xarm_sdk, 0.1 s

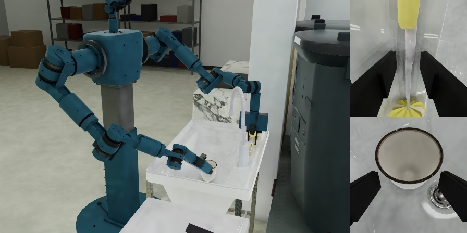R 477 72 -93, 7 74 -66, 97 -20 -13, 72. L 636 304 3, 2 -4 -100, -97 -25 -1, 29. Base. Camera 1167 -1365 765, -48 81 -34, 86 51 0
right.set_servo_cartesian([476.9, 72.4, -93.2, -169.2, -47.4, 70.3])
right.set_gripper_position(850)
left.set_servo_cartesian([636.1, 303.7, 3.0, -179.7, -2.3, -75.5])
left.set_gripper_position(345)
base.move(0.0, 0.0, 0.0)

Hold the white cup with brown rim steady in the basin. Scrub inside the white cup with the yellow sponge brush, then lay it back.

right.set_servo_cartesian([477.1, 78.4, -95.9, -168.6, -47.3, 69.5])
right.set_gripper_position(662)
left.set_servo_cartesian([635.0, 303.7, -3.1, -179.7, -2.3, -75.5])
left.set_gripper_position(0)
